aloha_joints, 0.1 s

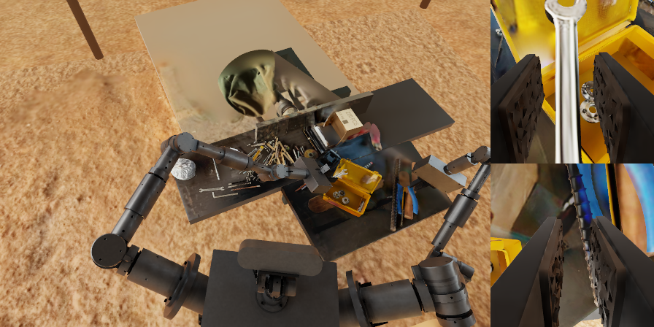R joints 122 -76 -46 -83 29 127 10, 485 -556 142, 11 24 -96, -39 -88 -27, 12. L joints -10 91 19 -70 -1 10 -125, 503 -236 119, 33 -75 -57, -88 -47 11, 25. Camera -171 41 1240, 53 6 -85, 11 -99 0
[-0.179, 1.596, 0.338, -1.226, -0.024, 0.177, -2.178, 0.33, 2.126, -1.321, -0.796, -1.455, 0.514, 2.214, 0.177, 0.16]

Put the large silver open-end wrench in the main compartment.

[-0.152, 1.701, 0.295, -1.021, -0.015, -0.022, -2.056, 0.19, 2.127, -1.317, -0.796, -1.457, 0.512, 2.213, 0.176, 0.16]
